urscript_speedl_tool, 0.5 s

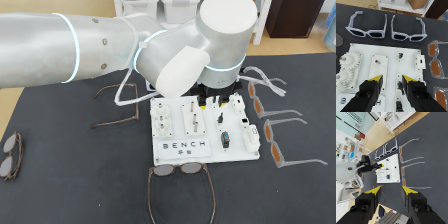R 384 421 412, -61 76 25, 78 62 1, 43. L 127 592 538, 3 97 26, 99 -6 14, 43. Camera 685, 0 76 65, 100 0 0

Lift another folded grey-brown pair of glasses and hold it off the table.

speedl(in_tool([0.000, 0.000, 0.000, 0.00, 0.00, 0.00]), a=5) # right
rq_move(124) # right
speedl(in_tool([-0.009, -0.268, -0.028, -0.09, -0.08, -0.04]), a=5) # left
rq_move(124) # left
